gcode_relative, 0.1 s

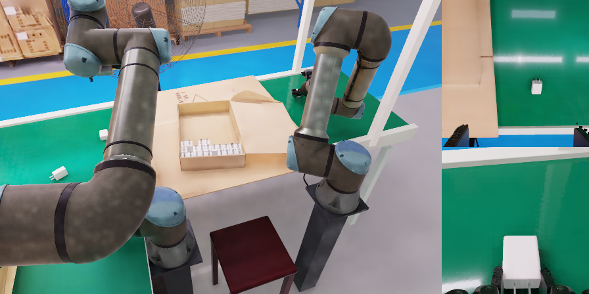R 626 -500 17, 70 -10 -71, -15 -99 0, 34. L 373 377 417, 47 2 -88, -1 100 2, 88. Camera -547 330 906, 70 -24 -67, -32 -95 1

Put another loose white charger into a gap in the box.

T1 G91 G1 X0.0 Y0.3 Z3.8 A0.1 B0.1 C0.2 S0.0
